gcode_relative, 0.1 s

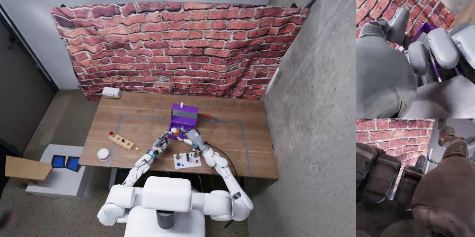R 503 -11 222, 41 75 -51, -72 -8 -69, 38, tips -63 -140 235, -59 -186 235, -28 -144 134, -8 -148 132, 10 -153 129. L 517 66 204, 40 -66 64, 53 -40 -75, 25, tips -66 149 218, -67 184 219, -32 146 135, -10 144 129, 6 152 117. Camera -191 -40 1440, 56 3 -83, 8 -100 2

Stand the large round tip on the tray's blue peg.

T1 G91 G1 X0.5 Y-0.8 Z0.7 A-0.1 B-0.1 C-0.2 S41.2
T2 G91 G1 X1.3 Y-2.6 Z-1.1 A-1.0 B0.4 C0.2 S0.0
